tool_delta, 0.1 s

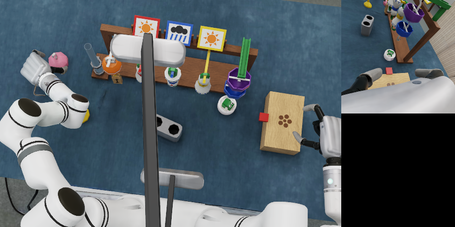R 355 1116 277, -64 57 51, 34 -39 86, 60, tips -4 83 137, -15 134 153, -14 79 81, -30 80 71, -46 83 61. L -383 1299 525, 36 72 59, -86 2 50, 79, tips 4 72 140, 17 144 150, 18 80 81, 34 81 71, 54 79 71. Camera 1354, 0 97 26, 100 0 0

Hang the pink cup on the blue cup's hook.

R500500500500500500498t500500500i500500500 L507501500497504498507t500501500i500499500
